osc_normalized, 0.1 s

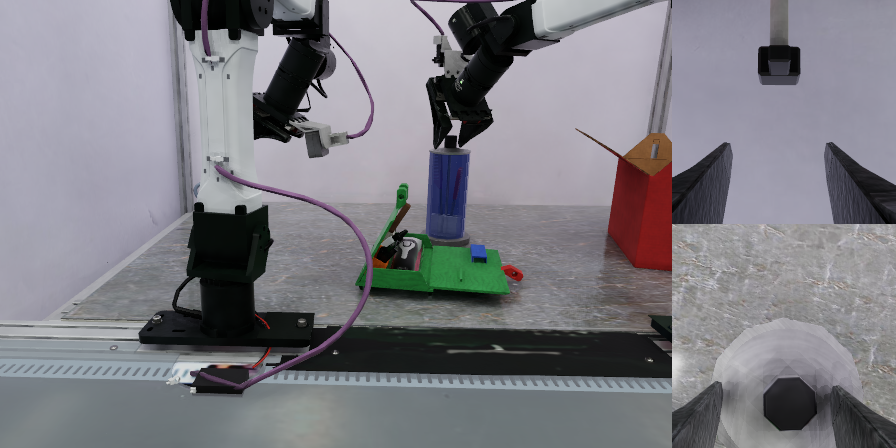R 423 -18 202, 73 29 -62, 37 -93 1, 51. L 298 355 208, 11 49 -86, -98 21 -1, 43. Camera -551 157 300, 96 4 -26, 4 -100 0

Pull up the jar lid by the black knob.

[-0.008, -0.002, -0.004, -0.005, 0.001, 0.001, 0.77, 0.000, 0.000, 0.000, 0.000, 0.000, 0.000, -0.02]
